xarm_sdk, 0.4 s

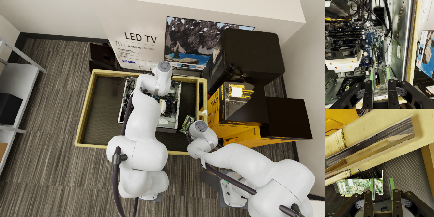R 316 17 64, 0 -2 -100, -93 37 -1, 34. L 619 248 210, 12 3 -99, 99 -2 12, 27. Camera 146 218 1218, 30 2 -95, 7 -100 0
right.set_servo_cartesian([315.8, 17.0, 64.4, -179.4, -0.8, -111.5])
right.set_gripper_position(333)
left.set_servo_cartesian([618.9, 248.1, 210.2, 173.2, -1.6, 88.9])
left.set_gripper_position(259)

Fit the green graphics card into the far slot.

right.set_servo_cartesian([320.0, 22.7, 59.6, -179.7, -0.8, -111.6])
right.set_gripper_position(334)
left.set_servo_cartesian([619.2, 248.0, 210.2, 173.2, -1.6, 88.9])
left.set_gripper_position(262)
